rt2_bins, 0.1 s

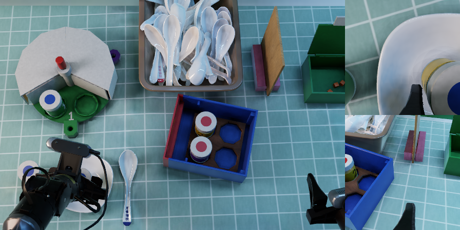R 226 -254 191, 87 16 -47, 19 -98 0, 70. L 249 232 54, 29 -7 -95, -24 -97 0, 59. Camera 53 40 1034, 33 0 -94, -1 -100 0

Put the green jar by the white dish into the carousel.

0 128 128 128 128 128 128 75 128 130 140 128 128 130 102
